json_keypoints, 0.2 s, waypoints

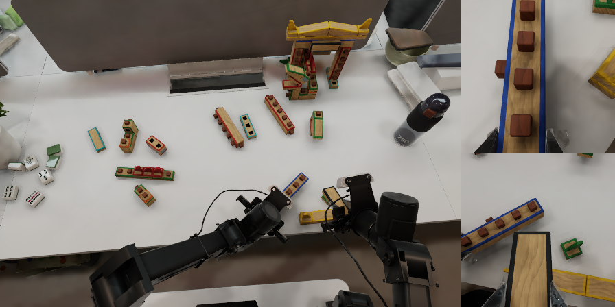R 243 -299 189, 65 18 -74, 19 -98 -7, 31. L 279 -147 56, 49 -48 -73, -75 -66 -6, 31. Camera 39 -28 903, 46 -1 -89, -7 -100 -2
{"right": {"points": [164.8, -319.8, 277.5, 237.7, -273.6, 190.3, 247.4, -323.7, 186.8]}, "left": {"points": [220.3, -89.6, 142.9, 259.9, -164.4, 54.0, 298.2, -130.3, 57.3]}}

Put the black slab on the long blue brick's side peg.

{"right": {"points": [191.0, -284.4, 271.6, 259.2, -215.6, 198.1, 272.3, -250.8, 187.6]}, "left": {"points": [252.0, -13.7, 179.1, 274.4, -88.4, 85.8, 311.4, -77.8, 94.5]}}
